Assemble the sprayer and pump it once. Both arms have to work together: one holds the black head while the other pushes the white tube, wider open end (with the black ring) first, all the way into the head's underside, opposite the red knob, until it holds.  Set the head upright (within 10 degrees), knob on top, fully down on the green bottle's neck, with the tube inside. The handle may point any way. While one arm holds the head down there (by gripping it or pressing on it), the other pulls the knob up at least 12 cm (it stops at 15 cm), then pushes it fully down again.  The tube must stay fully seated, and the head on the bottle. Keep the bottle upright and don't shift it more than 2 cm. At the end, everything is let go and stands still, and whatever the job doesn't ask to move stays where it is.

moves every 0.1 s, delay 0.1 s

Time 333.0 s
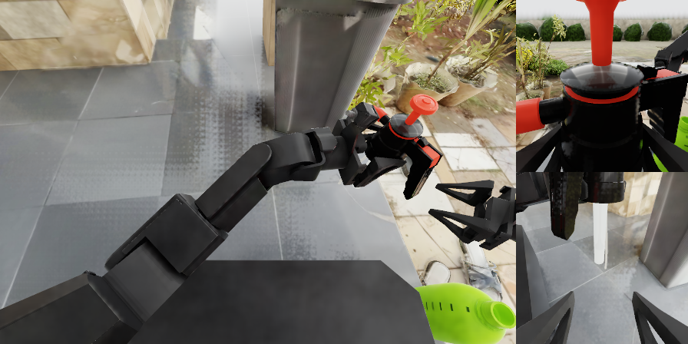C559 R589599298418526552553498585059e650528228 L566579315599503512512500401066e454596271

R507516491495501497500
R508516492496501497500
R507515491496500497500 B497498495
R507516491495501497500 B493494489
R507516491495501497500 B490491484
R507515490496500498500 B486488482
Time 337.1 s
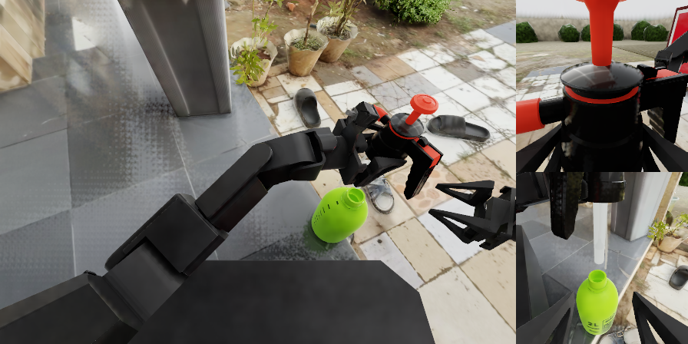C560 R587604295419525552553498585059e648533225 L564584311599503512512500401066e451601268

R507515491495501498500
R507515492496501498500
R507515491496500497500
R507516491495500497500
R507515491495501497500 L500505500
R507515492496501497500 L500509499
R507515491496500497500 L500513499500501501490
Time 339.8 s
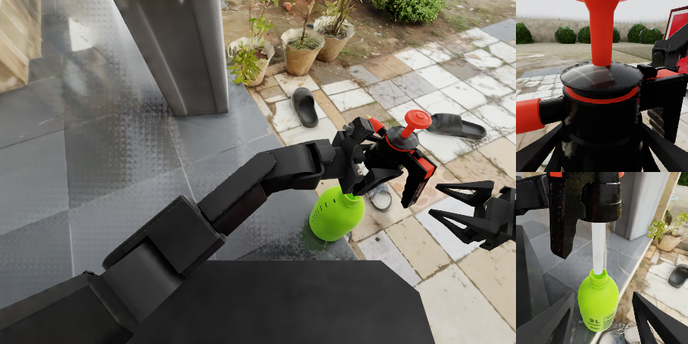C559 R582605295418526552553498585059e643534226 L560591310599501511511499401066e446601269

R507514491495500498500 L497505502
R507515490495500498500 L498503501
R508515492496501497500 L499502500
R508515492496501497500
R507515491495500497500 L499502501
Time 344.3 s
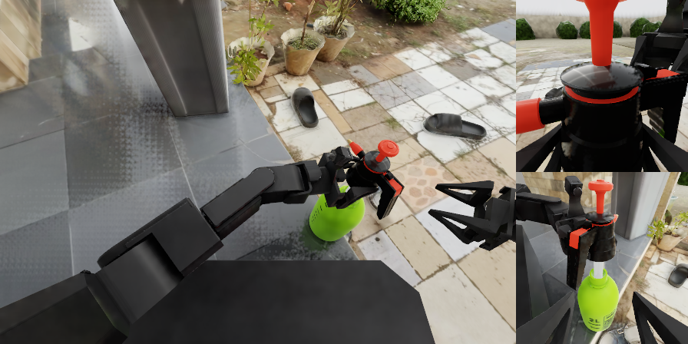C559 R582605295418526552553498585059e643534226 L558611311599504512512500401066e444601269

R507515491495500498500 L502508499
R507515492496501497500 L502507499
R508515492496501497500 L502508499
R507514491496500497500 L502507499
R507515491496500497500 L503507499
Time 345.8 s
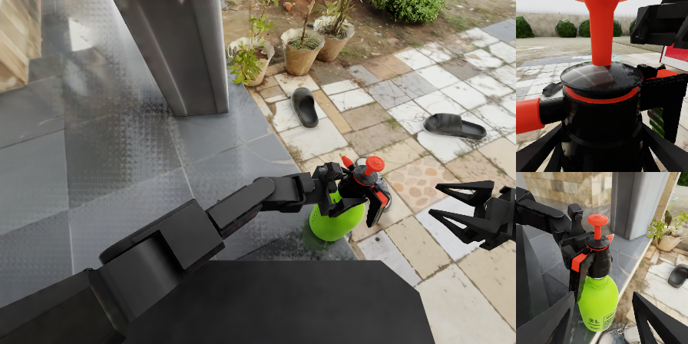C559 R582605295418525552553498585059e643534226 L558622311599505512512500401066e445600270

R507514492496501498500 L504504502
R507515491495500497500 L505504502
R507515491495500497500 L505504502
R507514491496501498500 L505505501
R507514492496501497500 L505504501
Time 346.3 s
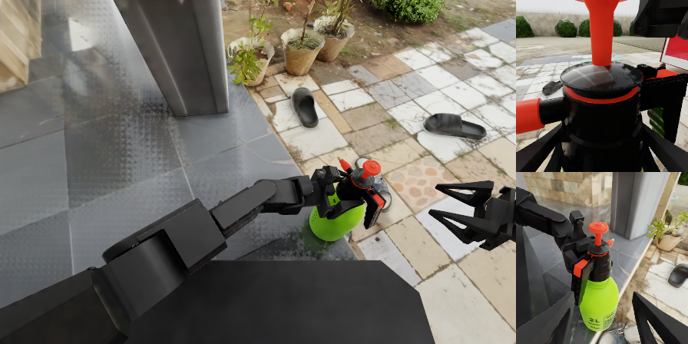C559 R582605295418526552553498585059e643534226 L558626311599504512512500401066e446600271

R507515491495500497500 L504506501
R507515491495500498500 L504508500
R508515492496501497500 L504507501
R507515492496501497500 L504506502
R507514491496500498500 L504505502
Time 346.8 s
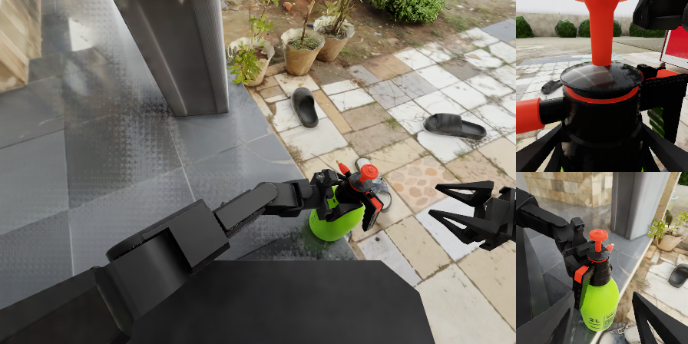C559 R582605295418526552553498585059e643534226 L558630310599504512512500401066e447600271

R507515491495500498500 L500500500
R507515492495501497500 L500500500
R508515492496501497500
R507514491496501497500 L502499500
R507515492496501497500
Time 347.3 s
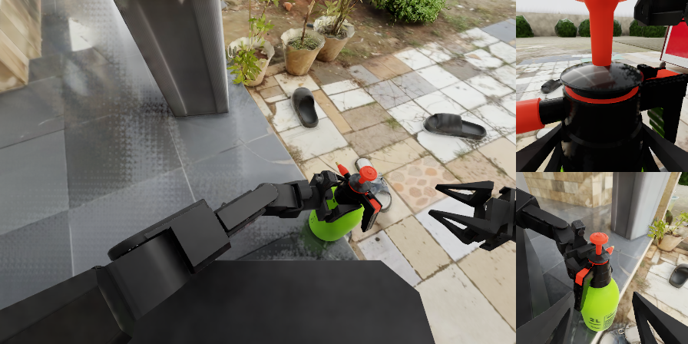C559 R582605295418526551553498585059e643534226 L558631310599504512512500401066e448600271

R506515490495500498500 L502501500
R507516490495500497500 L503503500
R507515491495500497500 L503506501500500499490
R507514491495500498500 L503508501
R507514492496501497500 L504508501
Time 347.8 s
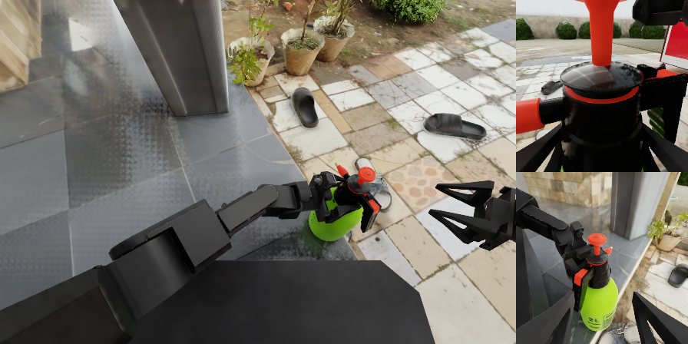C559 R582605295418526552553498585059e643534226 L558633310599503512512500401066e448600271

R507515492496501497500 L504506502
R507514491496500498500 L505506502
R507515491495500497500 L505505502500500499490
R507515491495501497500 L504505501
R507514492496501497500 L503505500
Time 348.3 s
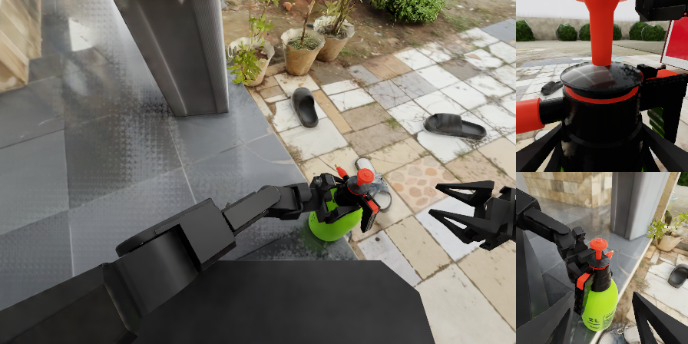C559 R582605295418526552553498585059e643534226 L559635311599501512512500401066e451599272

R507515491495500498500 L502504499
R507515490495500498500 L501504499
R507515492496501497500 L501504499
R507515492496501497500 L501504499
R507515491496500497500 L501504499
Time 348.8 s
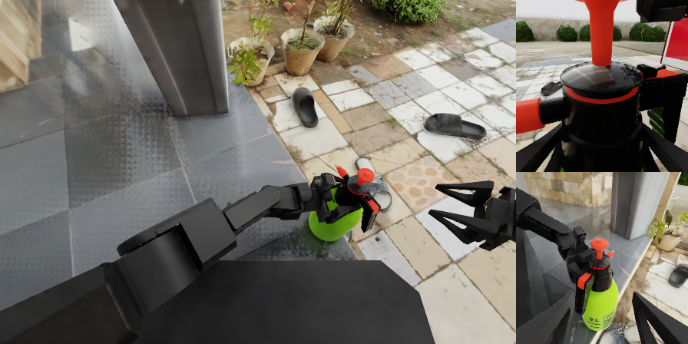C559 R582605295418526552553498585059e643534226 L559634311599501512512500401066e451599273

R507515491495500497500 L501504499
R507515491495500497500 L501504499
R507514492496501498500 L501504499
R507514492496501498500 L501504499
R507515491496500497500 L500504498
R507515491495500497500 L500504498
R507515491495501497500 L500504499
R507514492496501497500 L500504499
R507515491496500498500 L500504498
R507515491495500498500 L500504498
R507515492495501497500 L500504499
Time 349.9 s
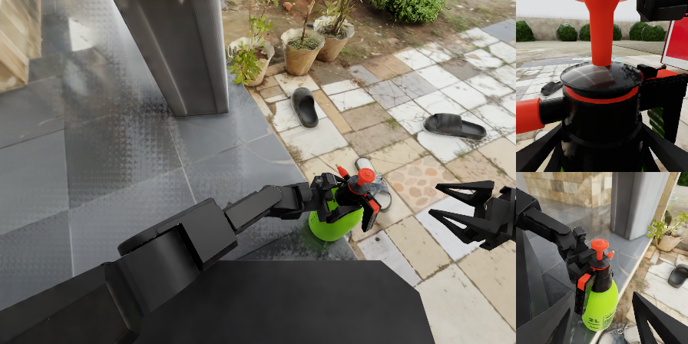C559 R582605295418525552553498585059e643534226 L559634311599501512512500401066e451599273

R507515492496501497500 L500504499
R507514492496500497500 L500504498
R507515491496500497500 L500504498
R507514492496501497500 L500504498
R507515491495501497500 L500504499
R507515491495500498500 L500504499
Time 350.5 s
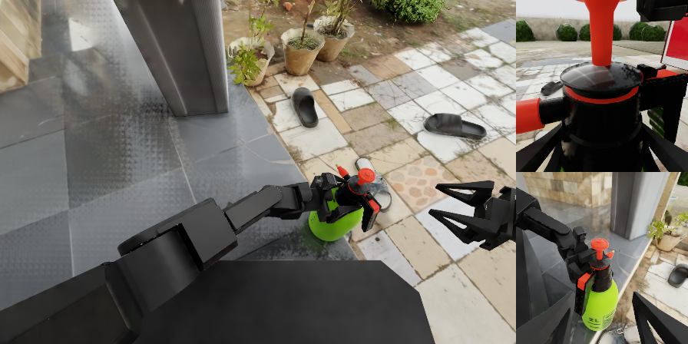C559 R582605296418526552553498585059e643534226 L559634311599501512512500401066e451599273

R507515491495500498500 L500504499
R507515492496501497500 L500504498
R507515492496501497500 L500504499
R507514491496500497500 L500503499
R507515491495500497500 L500503499
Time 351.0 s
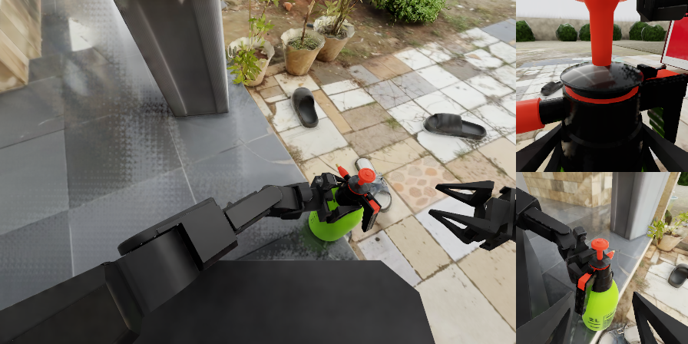C559 R582605295418526552553498585059e643534226 L560634311599501512512500401066e452599273

R507515491495501497500 L500503499
R498515497495501496500 L499503500
R489516501493500494500 L499504499
R476512508494500495500 L498504499
R470510511494500495500 L498505499
R477509505495500497500 L497504500
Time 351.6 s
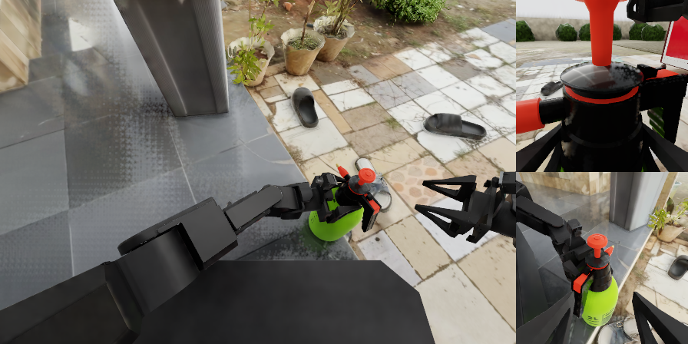C559 R577607300422535551554498584059e642539226 L560634311599501512512500401066e452599273

R477511504494500497500 L497505499500501501490
R476517506492500494500 L497505499
R477511506495499497500 L497506500
R479512503495499498500 L497505500
R484518502494500496500 L497505500
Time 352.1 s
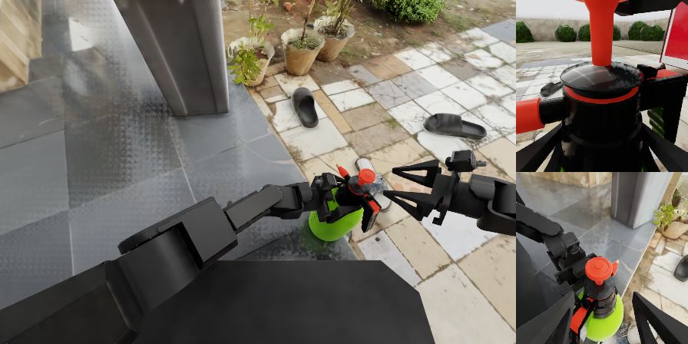C559 R564608306424542549554499584059e639550228 L560634311599501511511501401066e452599273

R486516502496500498500 L497505500
R488517498496499499500 L498505500
R493520498496500498500 L498505500
R494520500496500498500 L497505500
R498519496496500498500 L497505500
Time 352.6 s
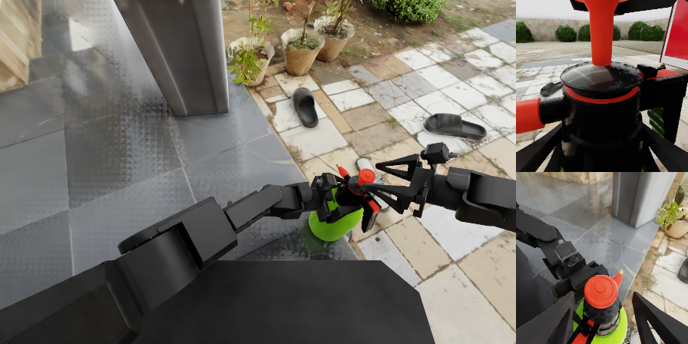C559 R556609310424543549554500584059e637557231 L560635311599501511511501401066e452599273

R501519497496500498500 L497505500e497498505
R501521496496500497500 L498505500e497498505
R499521498496501497500 L497505498
R498521496495500497500 L496504500
R499521497496500497500 L496504500
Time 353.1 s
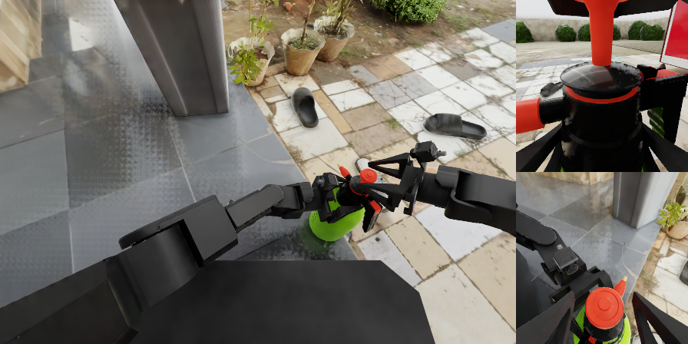C559 R554610312424543549554500584059e635560232 L560634311599501511511501401066e452598275

R502519497496500498500 L496504500
R504519494496500498500 L496504500
R506519494496501497500 L496504500
R505518494496500497500 L496504500
R504518492496500497500 L496504500
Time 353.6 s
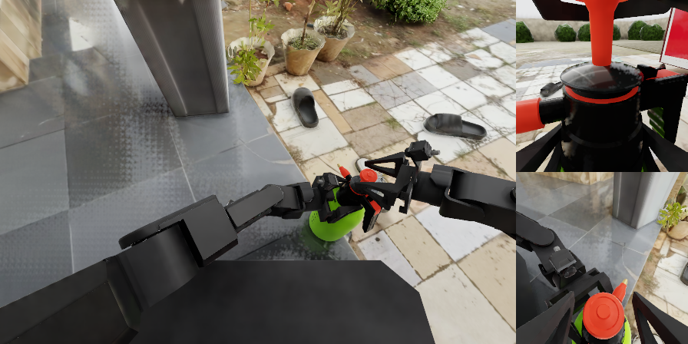C559 R553610313424543549554500584059e634562233 L560634311599501511511501401066e452598275

R505518493496500497500 L496504500
R504518492495500498500 L496504500
R504518493495500497500 L496504500
R504518493496500497500 L496504500
R504517493496500498500 L496504500
R504517493496500498500 L496504500
R504517493496500498500 L496504500
R504517493496500498500 L496504500
R505518493496500497500 L496504500
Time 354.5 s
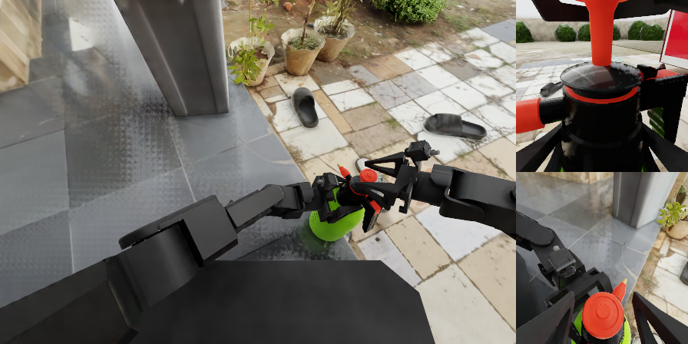C559 R553611313424543549554500584059e634562233 L560634311599501511511501401066e452598275

R505518493495500497500 L496504500
R505518493495500497500 L496504500
R504517494496500498500 L496504500
R504517493496500498500 L496504500
R505518493496500497500 L496504500
R505518493496500497500 L496504500
R505517493496501498500 L496504500
R505518493496501497500 L496504500
R504518492495500497500 L496504500
R504518491495500498500 L496504500
R504517492496500498500 L496504500
R504518492496500498500 L496504500
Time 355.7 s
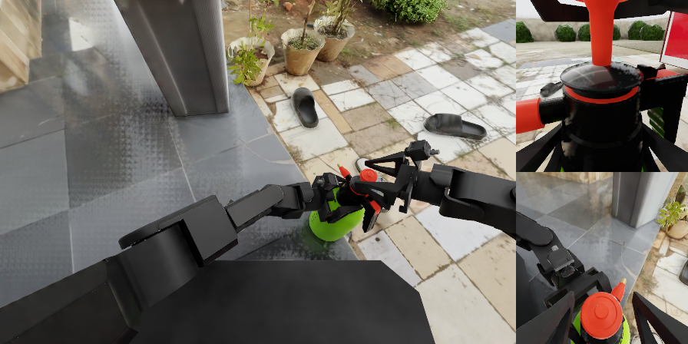C559 R553611313424543549555500584059e634562233 L560634311599501511511501401066e452598275

R504518492495500498491 L496504500
R504518492495500497491 L496504500
R504518492496500497482 L496504500
R503517492496500498482 L496504500
R504517492496500498482 L496504500
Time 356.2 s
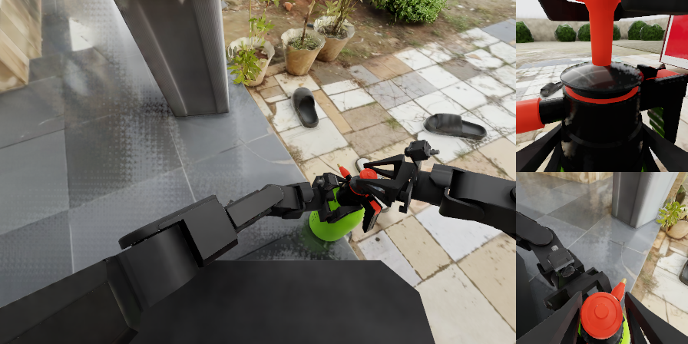C559 R553611313424543549555500584043e634562233 L560634311599501511511501401066e452598275

R504517493496500498482 L496504500
R504517493496500498491 L496504500
R505518493496500498491 L496504500
R505513493496500498491 L496504500
R505509493496501497490 L496504500
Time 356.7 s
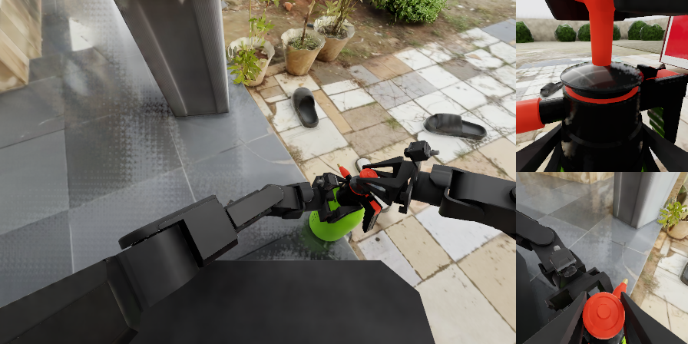C559 R553611313424543549554500584034e634562233 L560634311599501511511501401066e452598275

R505501493496500497490 L496504500
R504494492496500498490 L497504500
R505484494497500498490 L497504500
R504478493497499498490 L497504500
R504475493498499498490 L497504500
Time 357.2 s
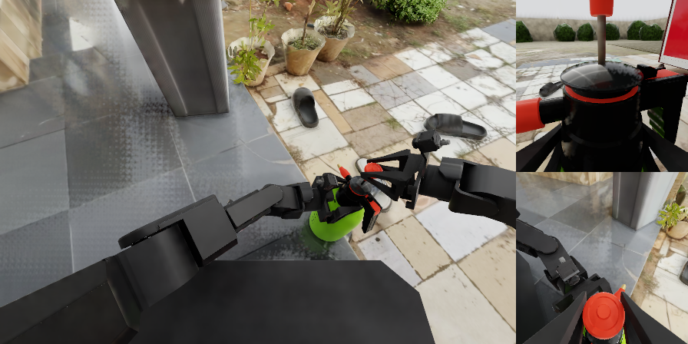C559 R552603312424544549555502583034e636558233 L560635311599501510510501401066e452598275

R504475494498499497490 L497504500
R504475494498499497490 L497504500
R504474495498499497490 L497504500
R504479495498499497490 L497504500
R504485495498499497490 L497504500
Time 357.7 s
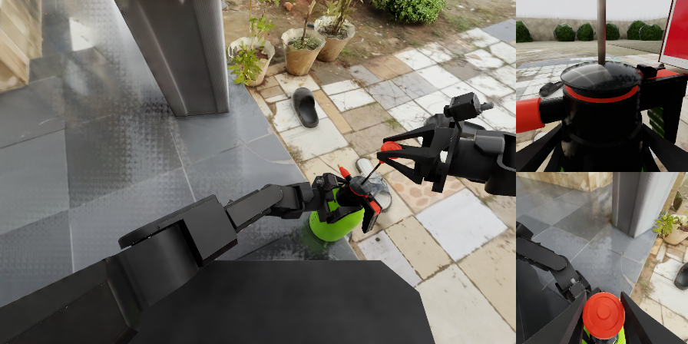C559 R553585312424544549555502583034e639549233 L560635311599501510510501400066e452598275

R504491496498500498490 L497504500
R504492496498500498490 L497504500
R504500496498499497490 L497504500
R504506496498499497490 L497504500
R504510497498500498490 L497504500
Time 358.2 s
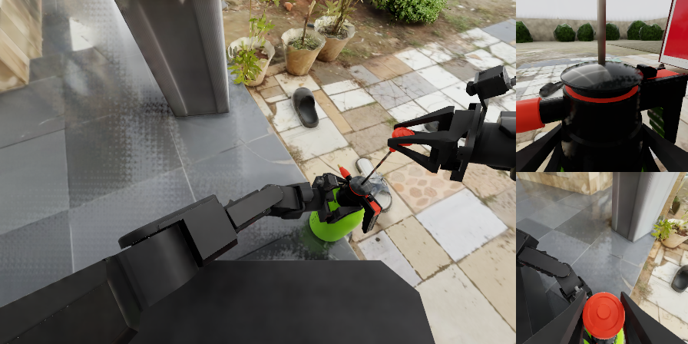C559 R553577312424544549555502583034e641544233 L560635311599501510510501401066e452598275

R504510497498500498490e500503497 L496504500
R504510496497500497490 L497504500
R504511497497500498490 L497504500
R504513497497500498490 L497504500
R505514497497500498490 L497504500
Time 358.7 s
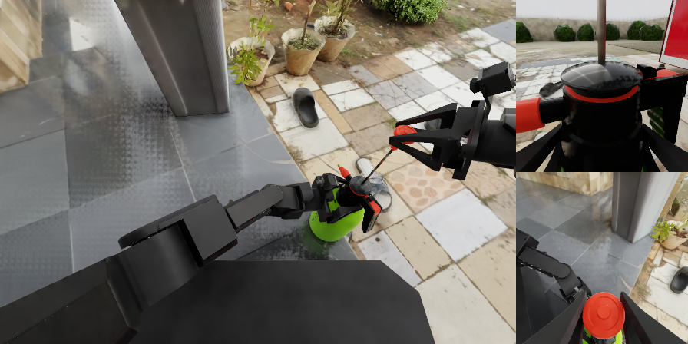C559 R553576312424543549555501584034e641544232 L560635311599501510510501401066e452598275

R505514497497500498490 L497504500
R505515497496500497490 L497504500
R505515497496501497490 L497504500
R505514497497501498490 L497504500
R504514496496500498490 L497504500
R504515496496500498490 L497504500
R505514497497500498490 L497504500
R505514497497500498490 L497504500
R505515497496501498490 L497504500
R505515497496501498490 L497504500
R505515497496500498490 L497504500
R505515496496500498490 L497504500
R505515497496501497490 L497504500
R505515497496501497490 L497504500
R504515496497500498490 L497504500
R504514496497500498490 L497504500
R505515497496500498490 L497504500
R505524497496500498490 L497504500
R505533497496501498490 L497504500
R504547496495501498490 L497504500
R505555496495501498490 L497504500
R506544496494501498490 L497504500
R506544496494501498490 L498504500
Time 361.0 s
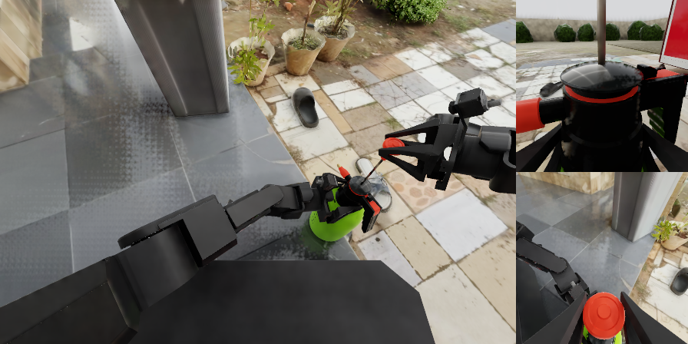C559 R552585312424542549554498584034e639550232 L560635311599501510510501401066e452598275

R506550495495501498490 L498503500
R506547495493502498490 L498504500
R507546494493502498490 L498504500
R506552493494501498490 L498503499
R506548493493502497490 L498503499
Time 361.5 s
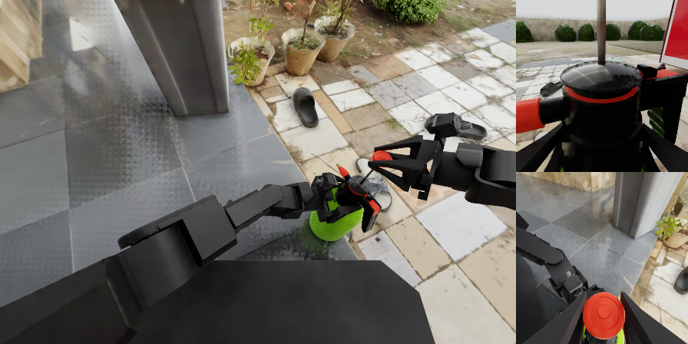C559 R552596313423542549553498585034e637556233 L560635311599501511511501401066e452598275

R507544493493502497490 L498503499
R507544492495501498490 L498503499
R507549492494501497490 L499504499
R507545492493501497490 L499503499
R507541492494501497490 L499503499
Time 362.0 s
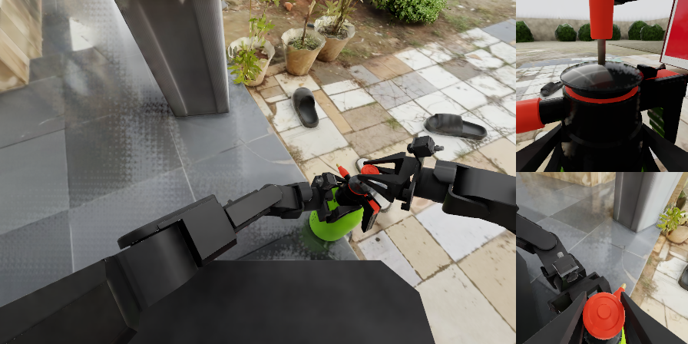C559 R552608313423542549553499585034e634562233 L560635311599501511511501401066e451598275

R507539492494502497490 L499503499
R507535492494502497490 L499503498
R507535491493502497490 L499503498
R508535490492502496490 L500503497
R509531490492502496490 L501503497
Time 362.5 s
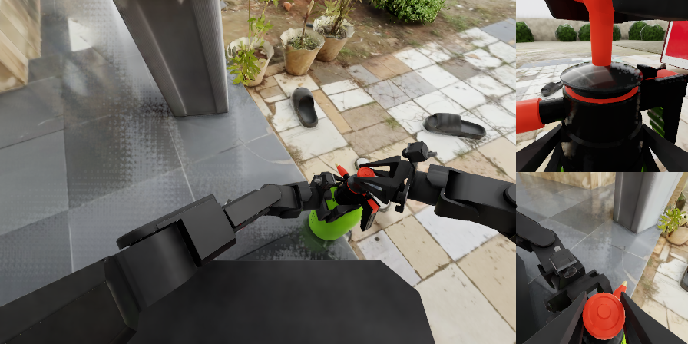C559 R551611313422540549553498585034e633564233 L559635312599501511511501401066e451598275

R509526490492502496490 L501504497
R509522490492502496490 L501503497
R509518490493501496490 L501503497
R509518490494501496490 L501503497
R508518490495500496490e500502493 L501503497
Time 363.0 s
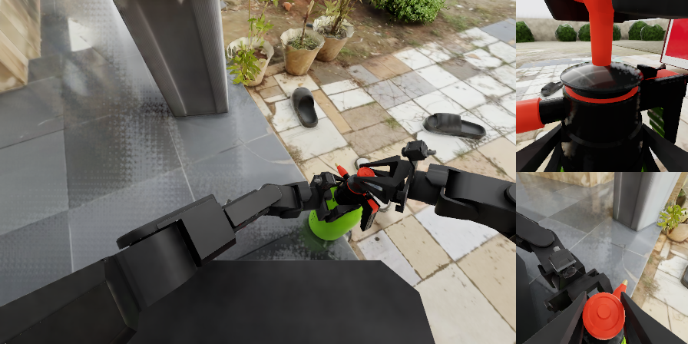C559 R551611313423541549554500584034e633565233 L559635312599501511511501401066e451598275

R508519490495500496490e500502493 L501503497
R508519491495501497490 L501504497
R507520490495501497490 L501503497
R507520490495501497490 L501503497
R507520489495500497490 L501503497
R507520489495500497490 L501503497
R507520490495501497490 L500503497
R507520490495501497490 L500503497
R507520489495500497490 L501503497
R507520489495500497490 L500504497
R507520490495500497490 L500503497
R507520490495501497490 L501504497
R507520491495501497490 L501503497
R507520489495500497490 L500503497
R507520489495500497490 L500503497
R507520490495501497490 L500503497
R507520490495501497490 L500503497
R507520489495500497490 L501503497
R507520490495500497490 L500503497
R507520490495500497490 L500503497
R507520490495501497490 L500503497
R507520491495501497490 L500503497
R507520489495500497490 L501503497
R507521490495500497534 L500498497500500501516
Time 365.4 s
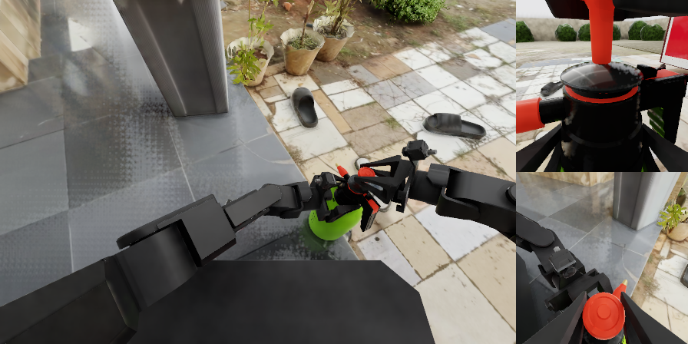C559 R551611313423542549554500584034e633565233 L559635312599501511511501401066e451598275

R507522490495500497534 L500493497500500501516
R507522491495501497524 L500491498500500498512
R508522490495501496506 L506483502501500495500
R510520488494500497500 L505480504502501495500
R512517486495500497500 L501480503502501496500
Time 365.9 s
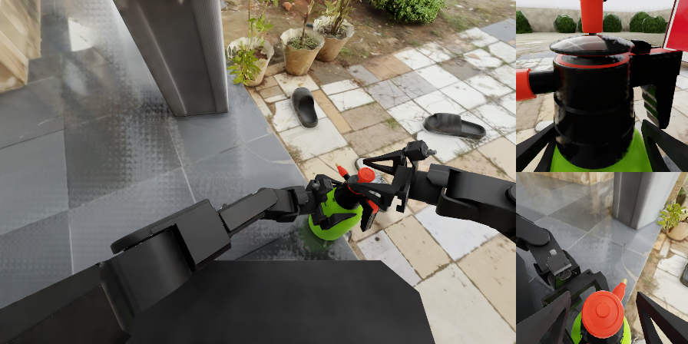C559 R552611313424542549554500584067e633564232 L557638310599507511511500401081e448599273

R517515485495501497500 L495479503502500496500
R520514482495501496500 L490480503501500496500
R521511481495500497500 L488481500501500496500
R519509480495500497500 L487481501502500495500
R523509481495500496500 L485479501502500495500
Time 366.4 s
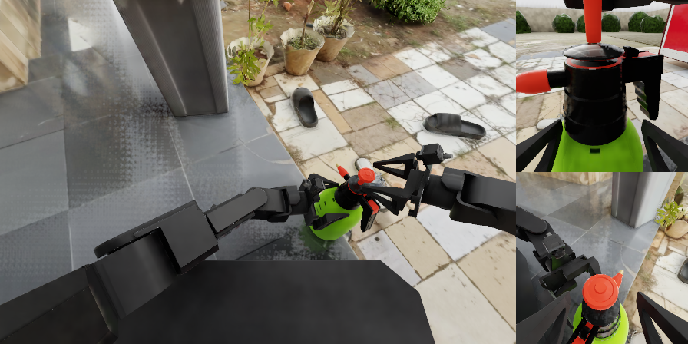C559 R556610311424542549555500584067e635560230 L552637309599508511511500401081e443599272

R521508479495499497500 L484481502501500496500
R521509481495500497500 L487481502501500496500
R514512484495500497500 L496483503502500496500
R512513485495500497500 L498482502502500495500
R512512486495500498500 L498482502502500495500
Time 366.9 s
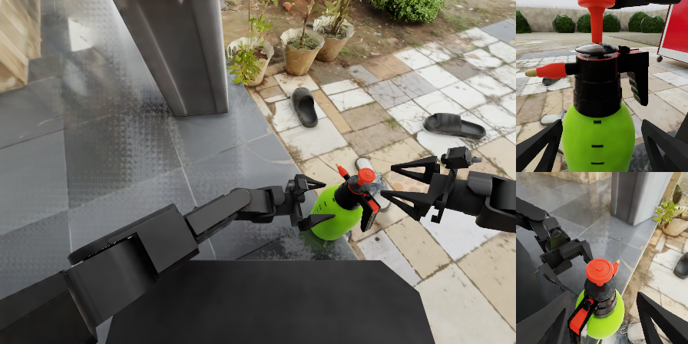C559 R563607307424543549555500584067e639551227 L542636308599508511511500401081e434599270

R514513485495500497500 L495484502501500496500
R513513487495500497500 L496485503501500496500
R512513486495500497500 L498484503502500496500
R512512487496500497500 L498484503502500496500
R512513486495500497500 L498484503502500496500
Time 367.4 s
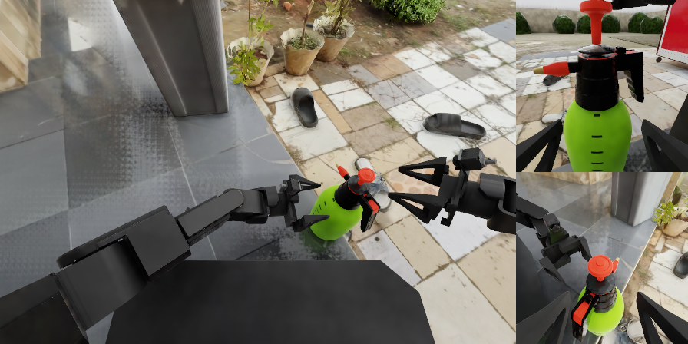C559 R566605305424543549554500584067e640547226 L539635307599507511511500401081e431599268

R510514488495500497500 L500485503501500496500
R509515489495500497500 L503484504501500496500
R507515490495500497500 L505484504501500496500
R507515490495500497500 L505485504502500496500
R507514490496500498500 L505485504502500496500
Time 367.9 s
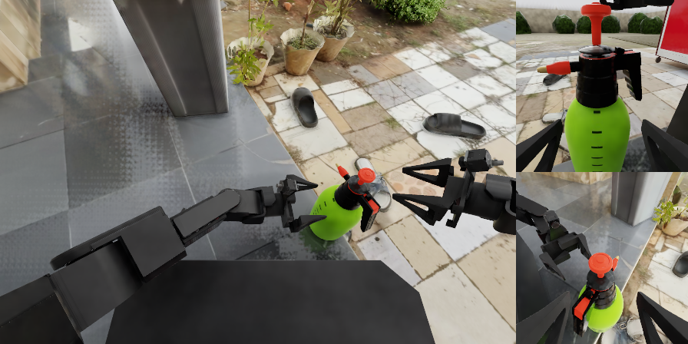C559 R567604304424543549554500584067e641545226 L537634307599507510510499401081e429598268

R507515490496501498500 L505486504502500496500
R508516490495501497500 L505486504502500496500
R507516489495500497500 L505487504502500497500
R507515491495500497500 L505487504502500497500
R507515491495500497500 L505486504502500496500
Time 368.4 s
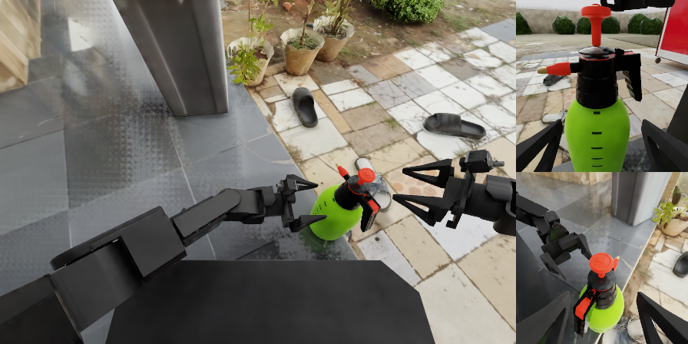C559 R567604304424542549554500584067e641545226 L537634307599506510510499401081e429598268

R507514491496500497500 L505486503502500496500
R507514492496500497500 L505487503501500497500
R507515491495500497500 L505487504501500496500
R507515492496500497500 L505486504502500496500
R507515492496500497500 L505487505502500497500
R507515492496500497500 L505487504502500497500
R507515492496500497500 L505487505502500497500
R507515492496500497500 L505486504502500496500
R507515492496500497500 L505486504502500496500
R507515492495500497500 L505487504502500497500
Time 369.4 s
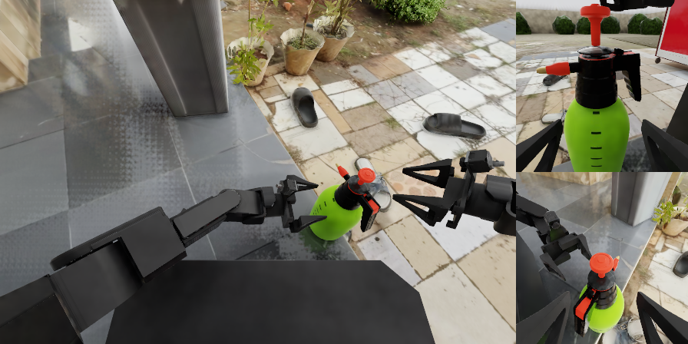C559 R567604303424543549554500584067e641545226 L537634307599506510510499401081e429598268

R506513492496501498500 L505487504502500497500
R505509496498501498500 L505486504502500496500
R504509495497500498500 L505486504502500496500
R503507496 L505486504501500497500
R504506498 L505487504501500497500
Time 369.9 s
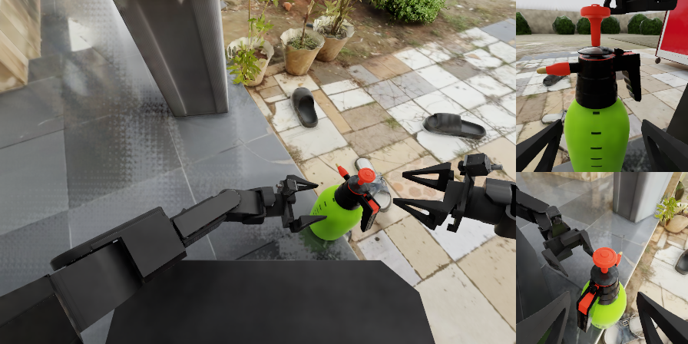C559 R568606302424544548554501584067e641544225 L537634307599507510510499401081e429598268

R504506498 L505485505502500496500
R504506498 L505486505502500496500
R504506498 L505486505502500496500
R504506498 L505486505502500496500
R504506498 L505487505502500497500
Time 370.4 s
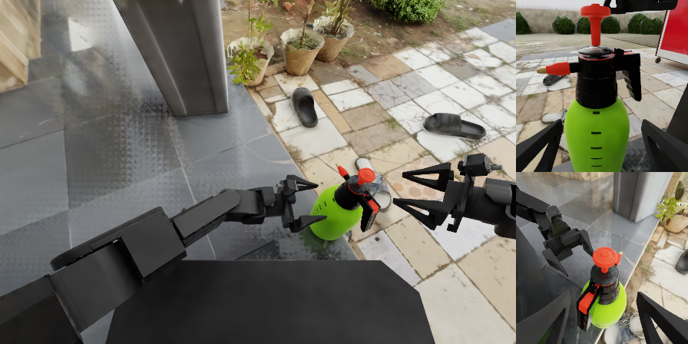C559 R568606302424545548554501584067e641544225 L537634307599506510510499401081e429598268

R504506498 L505487505502500497500
R502505498 L505487505502500496500
R501504498 L505487504502500496500
R500503498 L505487504502500497500
R500503498 L505487504502500497500
